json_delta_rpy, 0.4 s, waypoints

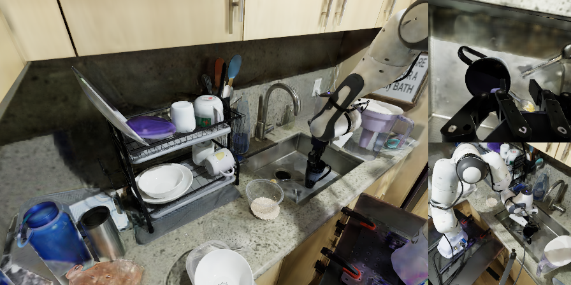R 395 -320 197, -4 -11 -99, 9 99 -11, 41. Camera 214 589 803, 58 -63 -52, -75 -67 -2

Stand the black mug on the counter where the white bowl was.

{"arm": {"position": {"x": 9.5, "y": -8.8, "z": 3.0}, "rotation": {"roll": -0.1, "pitch": -1.4, "yaw": 0.2}}}
